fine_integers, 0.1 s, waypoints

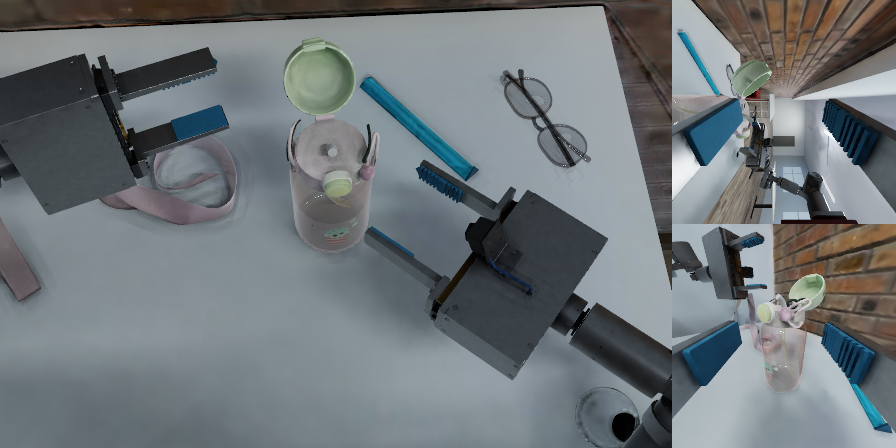R 449 -61 141, 64 77 0, 77 -64 1, 74. L 523 111 230, 31 -95 1, 0 1 100, 74. Camera 81 23 870, 44 -2 -90, -6 -100 0
44896,-6146,14092,-16987,-7973,-17092,7400,52275,11055,23014,15496,2508,2466,7372

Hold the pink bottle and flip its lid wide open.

done
